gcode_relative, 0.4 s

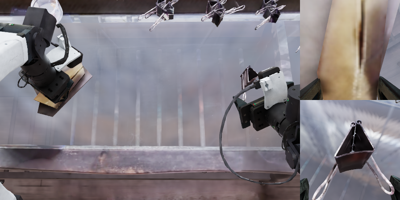R 307 -224 27, 73 34 -59, 42 -91 0, 92. L 319 264 27, -3 0 -100, -59 -81 1, 61. Camera -1 -7 864, 33 4 -94, 1 -100 -4

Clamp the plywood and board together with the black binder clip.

T1 G91 G1 X0.0 Y0.0 Z0.0 A0.0 B0.0 C0.0 S91.6
T2 G91 G1 X0.0 Y-0.2 Z-0.2 A0.0 B0.0 C0.2 S50.5
